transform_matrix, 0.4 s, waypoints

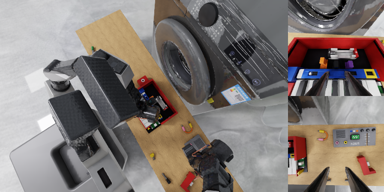R 285 -314 493, 1 0 -100, -5 -100 0, 30. L 291 -19 392, 50 0 -87, 0 -100 0, 28. Camera 186 -105 1167, 13 19 -97, 83 -56 0
right matrix: 0.999 -0.050 0.008 0.285 -0.050 -0.999 0.004 -0.314 0.008 -0.005 -1.000 0.493; gripper: 0.030
left matrix: 0.867 0.004 0.499 0.291 0.004 -1.000 0.001 -0.019 0.499 0.001 -0.867 0.392; gripper: 0.028

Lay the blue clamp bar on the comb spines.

right matrix: 0.999 -0.048 0.008 0.285 -0.048 -0.999 0.004 -0.314 0.007 -0.005 -1.000 0.493
left matrix: 0.862 0.008 0.506 0.291 0.004 -1.000 0.009 -0.011 0.506 -0.006 -0.862 0.393; gripper: 0.014
